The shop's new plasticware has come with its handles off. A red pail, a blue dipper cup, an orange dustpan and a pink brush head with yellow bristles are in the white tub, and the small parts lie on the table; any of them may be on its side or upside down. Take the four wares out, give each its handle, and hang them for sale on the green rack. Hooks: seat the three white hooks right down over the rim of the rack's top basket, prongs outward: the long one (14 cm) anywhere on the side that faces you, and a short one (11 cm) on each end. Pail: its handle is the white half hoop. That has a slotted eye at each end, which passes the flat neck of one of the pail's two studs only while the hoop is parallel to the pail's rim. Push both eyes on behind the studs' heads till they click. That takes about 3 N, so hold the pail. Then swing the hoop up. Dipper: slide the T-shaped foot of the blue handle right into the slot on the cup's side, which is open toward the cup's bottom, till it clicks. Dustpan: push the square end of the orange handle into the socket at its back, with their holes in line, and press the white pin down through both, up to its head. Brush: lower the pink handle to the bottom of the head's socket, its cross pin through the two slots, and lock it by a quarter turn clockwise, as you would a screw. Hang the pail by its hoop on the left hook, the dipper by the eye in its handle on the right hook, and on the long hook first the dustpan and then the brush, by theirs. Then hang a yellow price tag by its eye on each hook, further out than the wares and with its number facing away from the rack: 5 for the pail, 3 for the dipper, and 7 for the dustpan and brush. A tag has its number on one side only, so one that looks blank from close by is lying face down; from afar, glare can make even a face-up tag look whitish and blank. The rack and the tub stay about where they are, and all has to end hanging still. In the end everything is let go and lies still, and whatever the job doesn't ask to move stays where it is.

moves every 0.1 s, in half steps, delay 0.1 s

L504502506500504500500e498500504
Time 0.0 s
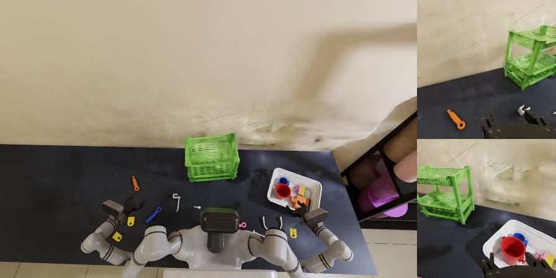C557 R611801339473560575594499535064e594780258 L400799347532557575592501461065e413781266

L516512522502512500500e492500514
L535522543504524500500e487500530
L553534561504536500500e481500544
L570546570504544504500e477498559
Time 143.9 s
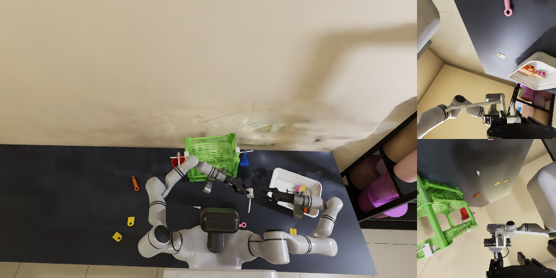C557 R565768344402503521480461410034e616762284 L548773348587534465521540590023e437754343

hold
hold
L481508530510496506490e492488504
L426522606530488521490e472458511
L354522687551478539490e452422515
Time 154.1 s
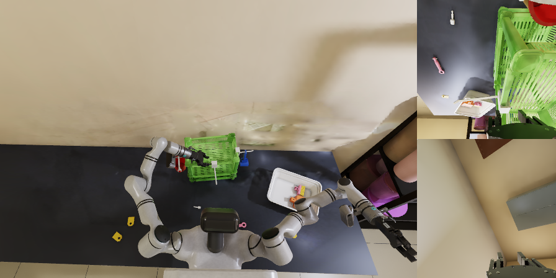C557 R666709266517463409538588471034e605753321 L496778393571570506492500600039e419737342

R575800546600464516500e469480541
R538782589592474516500e471482535
R506736610580484514500e475482527
R490674602562492511500e482486520
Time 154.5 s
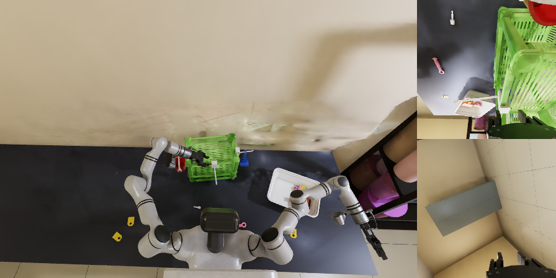C557 R679767275538530413528586542034e599749328 L496778393571570506492500600039e419737342

R488600570536496507500e488490512
R495540530514498504500e494496504
R500508508
hold
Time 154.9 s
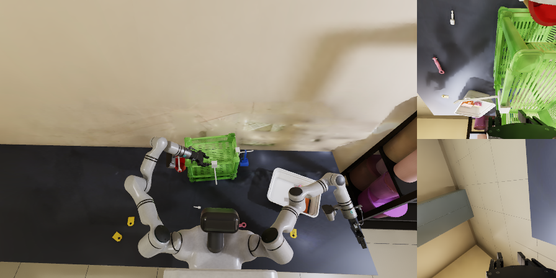C557 R677785287539550423523576561034e597747330 L496778393571570506492500600039e419737342

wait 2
R496526516508500502500e496502502
R479586560532500505500e486500510
R449652623560502511500e470498521
R408690684578510516500e461498527
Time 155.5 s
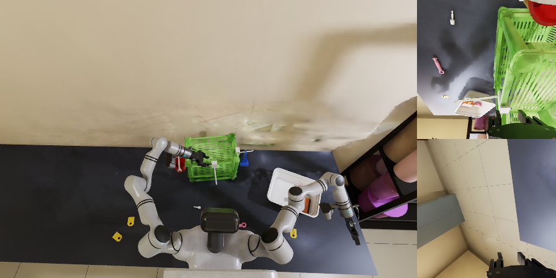C557 R676793291537559428523569568034e596747331 L496778393571570506492500600039e419737342

R371690727589518524500e457496527
R345660744587524528500e455494527
R339614728577530530500e455494525
R358570685559526529500e462494519
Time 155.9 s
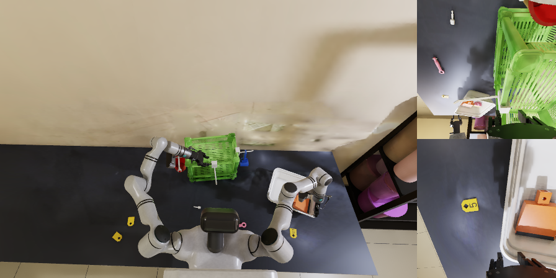C557 R647833340515596478530516594034e588745336 L496778393571570506492500600039e419737342

R411534612534518517500e476496511
R463512543512506508500e490500504
R492504506
hold
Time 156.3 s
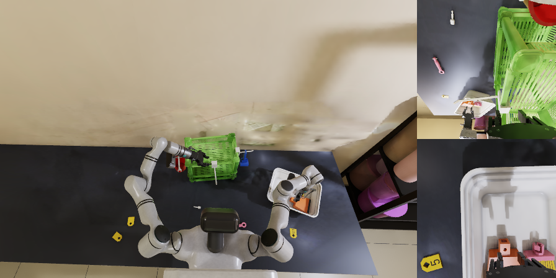C557 R632839361503600499539500592034e583745339 L496778393571570506492500600039e419737342

R502500496
hold
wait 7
R500512500500500500511
R500524500500500500511
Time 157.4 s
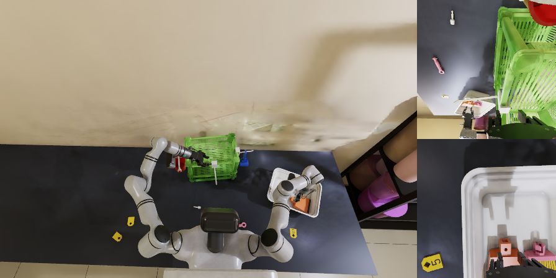C557 R632839360503600499539500592034e584745339 L496778393571570506492500600039e419737342

R500532500500500500508
R496526500
R498526500
R498530500
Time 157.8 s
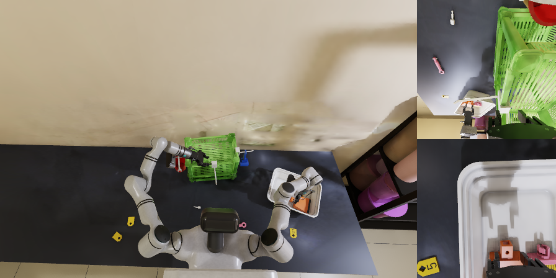C557 R632844360503600499539500592045e585748337 L496778393571570506492500600039e419737342

R498534498
R498532498
R498524498
R498516498
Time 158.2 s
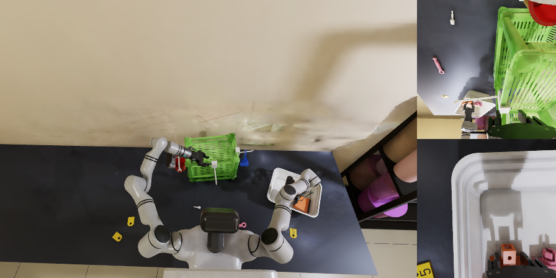C557 R632850360503600499539500592045e587751335 L496778393571570506492500600039e419737342

R498514500
R498510502500498500460
R498504500500498500460
R498502500500500500466
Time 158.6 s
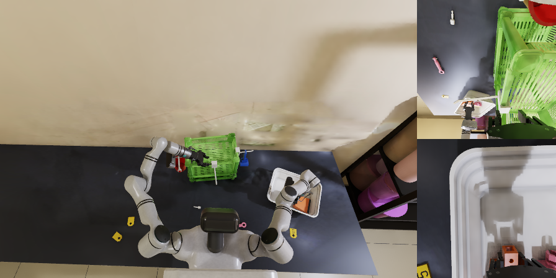C557 R632852360503600499539500592029e588752334 L496778393571570506492500600039e419737342

R498502500500500500477
R498502502500500500477
R498502502500500500477
R498486500
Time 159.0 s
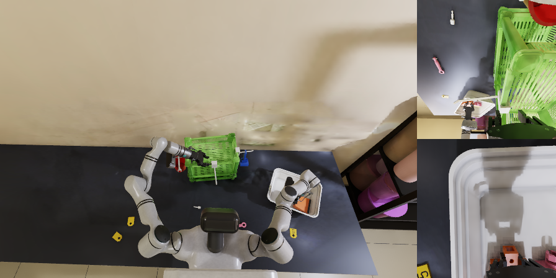C557 R632852360503600499539500592024e588751334 L496778393571570506492500600039e419737342

R498472500
R496434504
R496402506
R500386510
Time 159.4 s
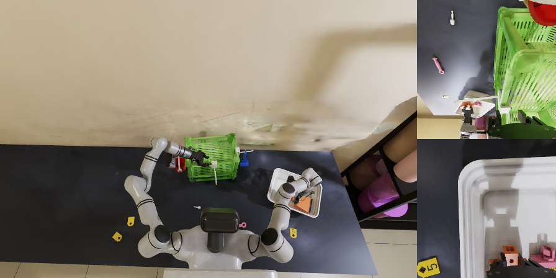C557 R632843359503600498539501592024e585747337 L496778393571570506492500600039e419737342

R498386508
R500432504
R500478506
hold
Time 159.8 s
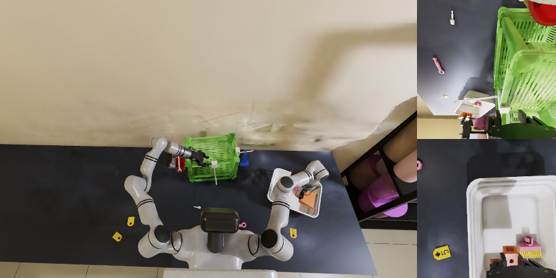C557 R632826360503600499539500592024e582737341 L496778393571570506492500600039e419737342

hold
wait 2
L480498506506500504500e490492496
L428494522518502514500e468474487
L367488537529504523500e445452473
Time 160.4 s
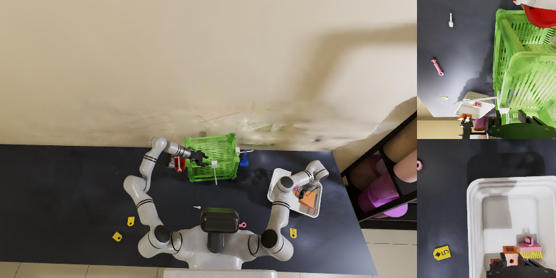C557 R632826360503600499539500592024e582737341 L493777394570571508493496600039e417735341

L325478538535506531500e433438460
L315470528533504533500e433434452
L338470514527504529500e445442451
L392478504516502520500e465462465
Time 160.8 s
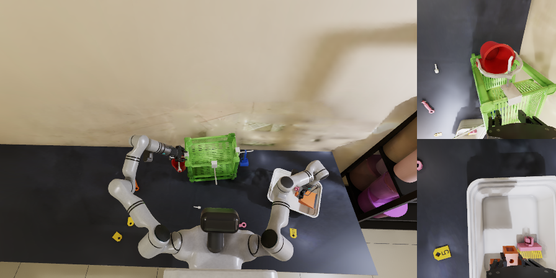C557 R632826360503600499539500592024e582737341 L460773400555581522503472596039e406725334

L452488501506498508500e486484484
L488498500
hold
hold
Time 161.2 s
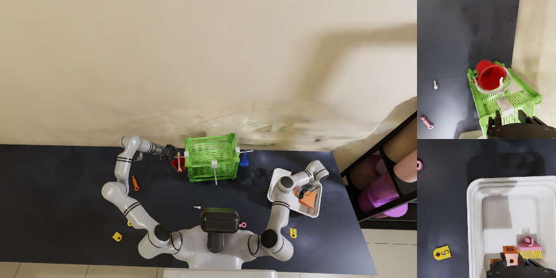C557 R632826360503600499539500592024e582737341 L451771400550583526504468595039e402721330

hold
L494508502500500502500e500500500
L478526510504502508500e498504498
L454550521508502516500e492510494
L431574526511504524500e488518492
L411596526513508530500e486522488
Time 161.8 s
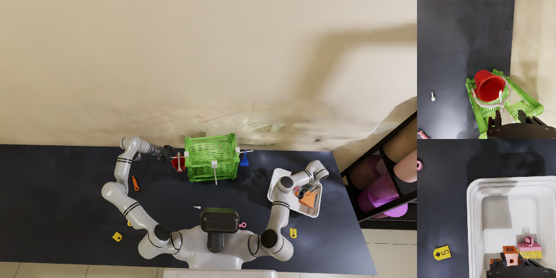C557 R632826360503600499539500592024e582737341 L444778403543585529509464593039e401722329

L390612520515512536500e482526484
L374622511513516542500e480528480
L366626497511522546500e480528478
L364626485509528550500e479530476
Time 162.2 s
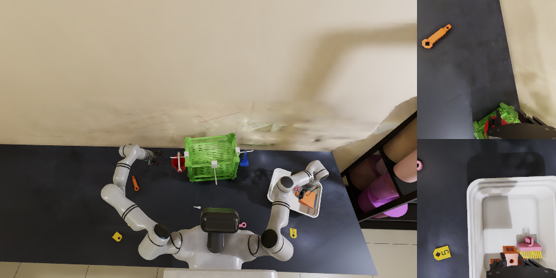C557 R632826360503600499539500592024e582737341 L424797407525590534527459587039e398726326

L363622471505534550500e479530474
L371616457501538548500e481530472
L383606447499540544500e481528470
L399596440495542540500e483524472
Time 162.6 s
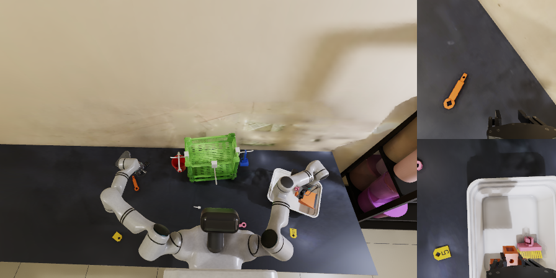C557 R632826360503600499539500592024e582737341 L393824401498593536565474572039e394732321

L415584440493540536500e485522474
L435570443495538530500e487520476
L453558449495532522500e490514478
L465542459494524516500e494512486
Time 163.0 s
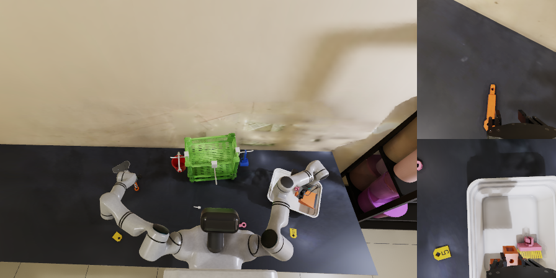C557 R632826360503600499539500592024e582737341 L377840389485593535587495550039e391736316

L484524478496514508500e496508492
L496512490498506502500e500504498
L500504498
hold
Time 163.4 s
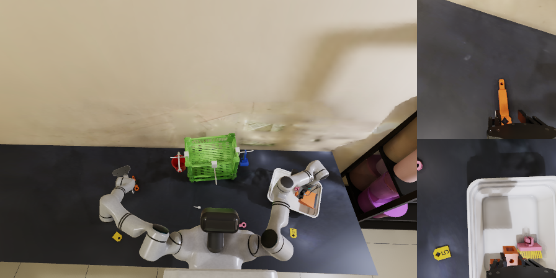C557 R632826360503600499539500592024e582737341 L374845385484593534591501542039e390738314

hold
hold
L496510504
L494522508500500498500
L500528510
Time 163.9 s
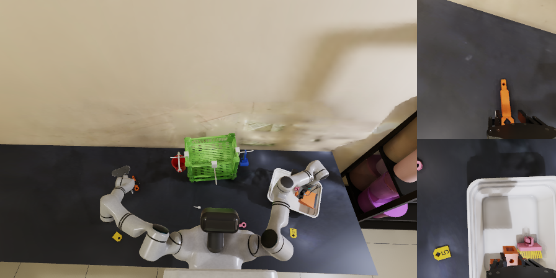C557 R632826360503600499539500592024e582737341 L372846385483592534591501542039e390739314

L504524508500498494500
L504524508
L502528510
L504532510
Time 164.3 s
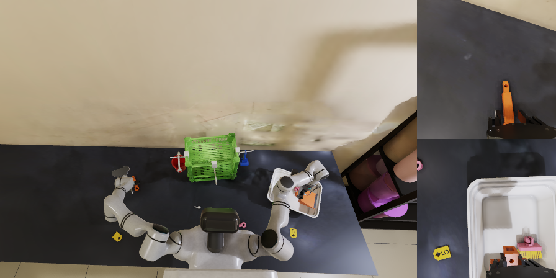C557 R632826360503600499539500592024e582737341 L371850387485593534591499542039e392744316

L506526510
L506518508
L506514506
L506510506500500500489
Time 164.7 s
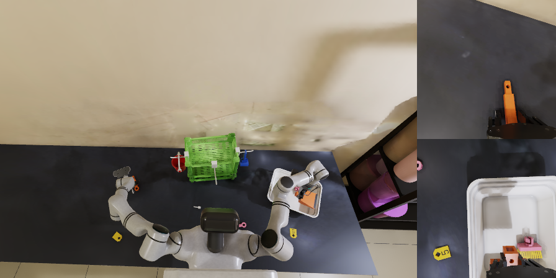C557 R632826360503600499539500592024e582737341 L371855388485593534591499542039e395749318

L504508504500500500489
L502504504502500500487
L502504502500500500493
L504504500500500500473
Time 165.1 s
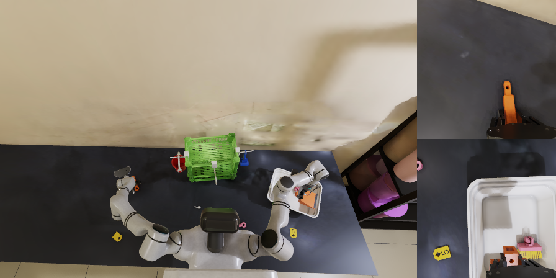C557 R632826360503600499539500592024e582737341 L371856389485593534591499542026e396751319

L504502500500500498476
L504500500500500498482
L500502498500500500483
L502502498500500500483
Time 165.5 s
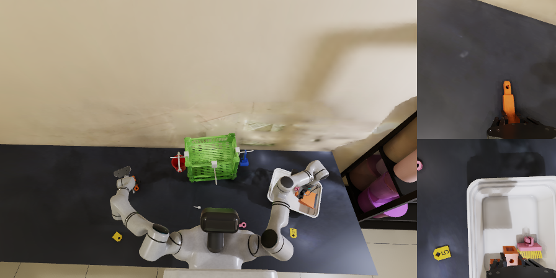C557 R632826360503600499539500592024e582737341 L371856389485593534591499542019e396751319

L500486498
L500470498
L500442492
L504426482
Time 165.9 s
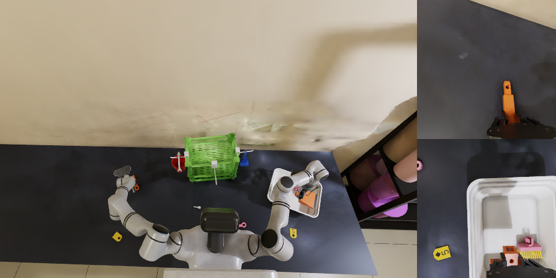C557 R632826360503600499539500592024e582737341 L373852389486593535590498543019e394747317

L501414478
L499414476
L501414478
L502414480
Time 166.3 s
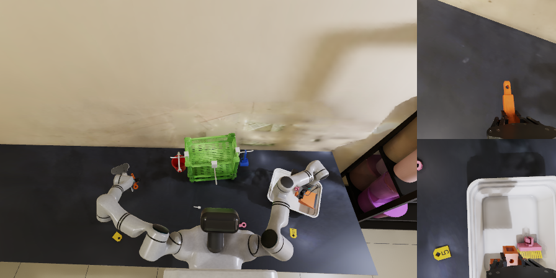C557 R632826360503600499539500592024e582737341 L376838386486593535591498542019e389733313

L498448488
L494480498
hold
hold
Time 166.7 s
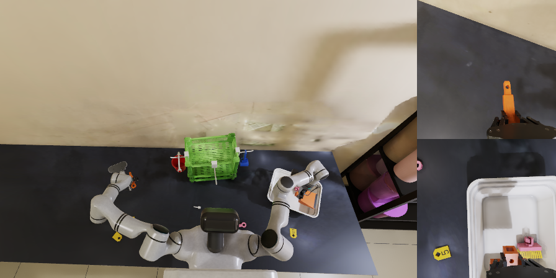C557 R632826360503600499539500592024e582737341 L376828383485593535591499542018e388724309

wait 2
L518508498500498494490e500504500
L568526490498492478490e500514502
L640548479493484456490e500532504
L709556465489476436490e500548502
L761546450482470420490e502562500
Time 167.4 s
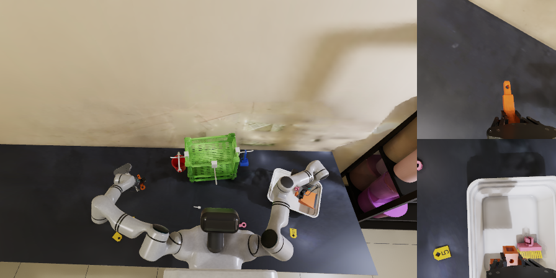C557 R632826360503600499539500592024e582737341 L395833381503595532584481551018e388729310

L799516435472466409490e504572498
L814470425462462401490e508578496
L814416417454464397490e512582490
L788366415446468397490e516582486
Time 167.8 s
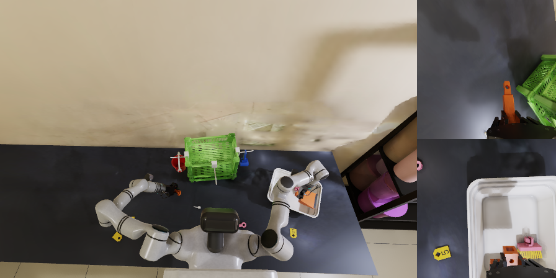C557 R632826360503600499539500592024e582737341 L455832368556580520542452577018e389742309

L750324418440476399490e522582484
L700296427440484403490e526578479
L649286437442490413490e525570477
L599298448448496425490e525558477
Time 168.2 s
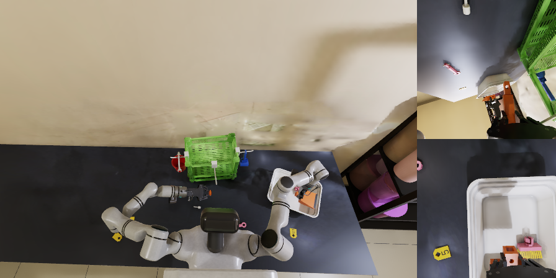C557 R632826360503600499539500592024e582737341 L503795353595531508500476597018e393757306

L559326459459502437490e524548479
L529368471469502453490e520536484
L514420484481502472490e512522490
L504468494492502490490e506510496
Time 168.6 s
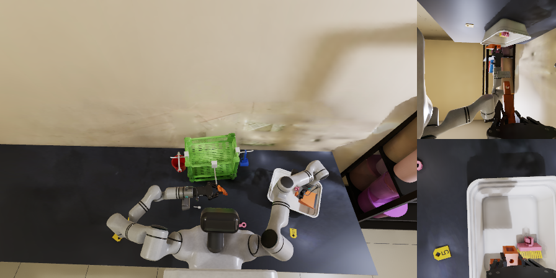C557 R632826360503600499539500592024e582737341 L514763345600494504496504600018e397766302

L500492498
hold
hold
hold
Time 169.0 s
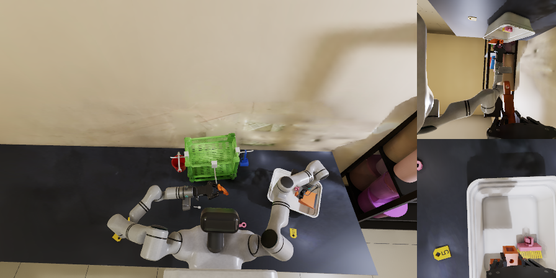C557 R632826360503600499539500592024e582737341 L514761345600492504497507600018e397767302

R492496502502500502490e496494502
R464486509504500510490e488478506
R424472516508500520490e478458510
R378458521513498532490e466438511
R332450522515494544490e458422509
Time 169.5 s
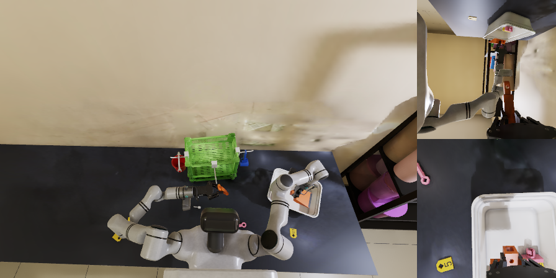C557 R621822362493600503539500592024e578731342 L514760345600491504497507600018e397767302

R288438515513488554490e454412501
R252424500511480562490e452406493
R231406478509472566490e450406485
R235390452507466566490e453412477
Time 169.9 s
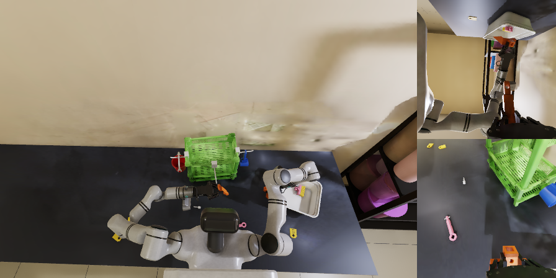C557 R575810362453588508527506596024e569714342 L514760345600491504497507600018e397767302

R260380429505460562490e459422473
R302386416503462552490e467436471
R356406423501470538490e475450475
R419440450501480524490e486470482
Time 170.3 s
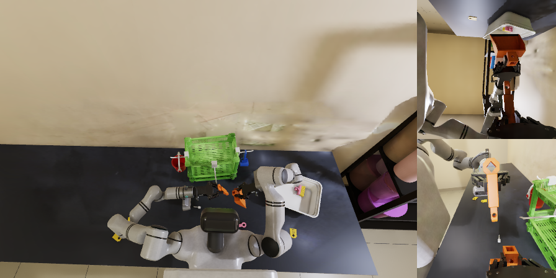C557 R530787348422562493498509600024e562700337 L514760345600491504497507600018e397767302

R470474481502492510490e496490494
R494494496
hold
hold
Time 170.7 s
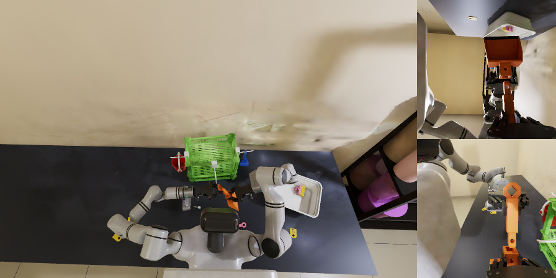C557 R522782343418556488491508599024e560697335 L514760345600491504497507600018e397767302

hold
L502504500494490510490
L504508500488482520490
L500512500492488516490
L496510504500496506490
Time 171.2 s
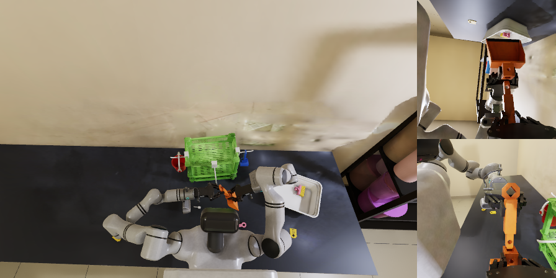C557 R522782344418556489492508599024e560697335 L515761344599499511490512599018e394763301

L498506502
hold
hold
hold
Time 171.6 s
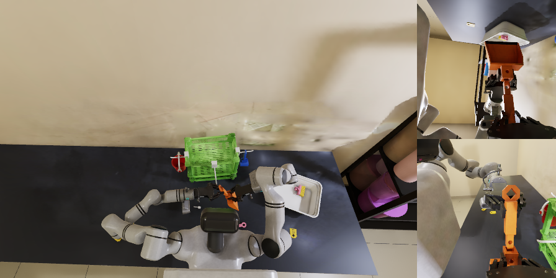C557 R522782344418556489492508599024e560697335 L515761344599500511489511599018e393761301

L498504504
L496504504
hold
hold
hold
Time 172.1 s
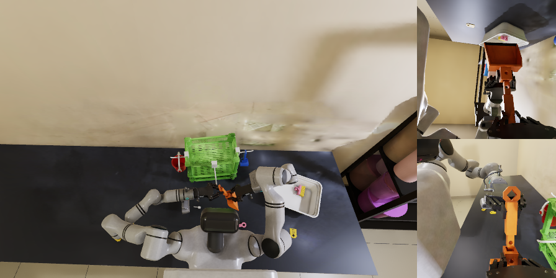C557 R522782344418556489492508599024e560697335 L514762345599500511489511599018e393761300

hold
L500502500500500496490
hold
L502504498
L504506498
L504510498
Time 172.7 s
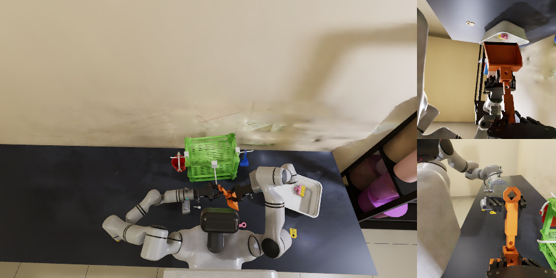C557 R522782344418556489492508599024e560697335 L514762345599498511489511599018e394763300

L504510500
L504510500
L504508498
L504510500
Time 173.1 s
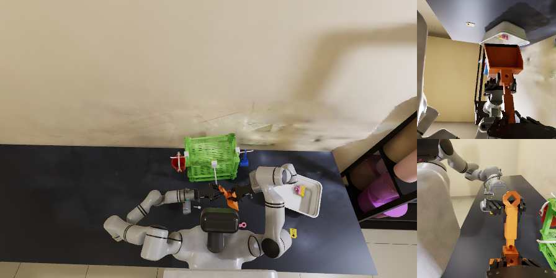C557 R522782344418556489492508599024e560697335 L515764345599498511489511599018e394764299

L504510500
L504510500
L504508500
L504508500
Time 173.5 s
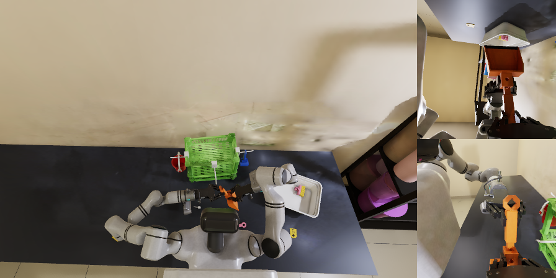C557 R522782344418556489492508599024e560697335 L516766345599498511489511599018e395765299

L504510498
L504510498
L502508500
L502508500
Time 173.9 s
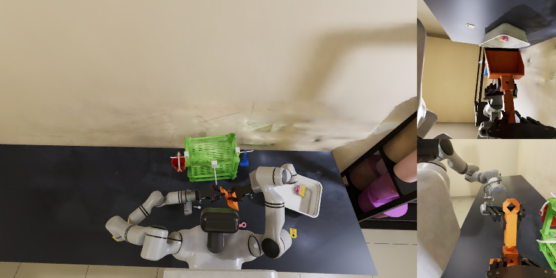C557 R522782344418556489492508599024e560697335 L516767344599498511489511599018e396766299

L504510500
L504512500
L504510500
L504510500
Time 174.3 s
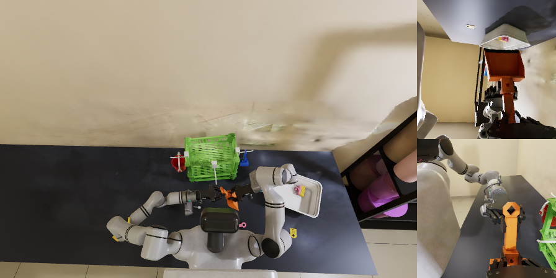C557 R522782344418556489492508599024e560697335 L517768344599498511489511599018e397767299

L504510500
L504512500
L502512498
L502508498
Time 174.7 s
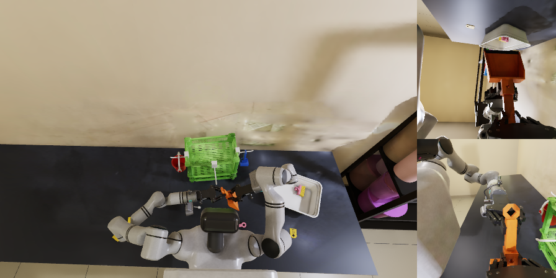C557 R523782344418557489492508599024e560697335 L518769344599498511489511599018e397768299

L502508500
L500508500
L500508500
L500508500
L502508500
L502508500
L500500500500500500490
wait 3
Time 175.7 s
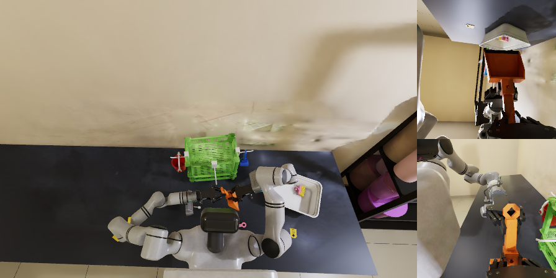C557 R523782344418557489492508599024e560697335 L518769344599497511489511599018e397769299

hold
L500502500500500500514
L500502500500500500512
L502504500500500502509
R510510502
R508508502
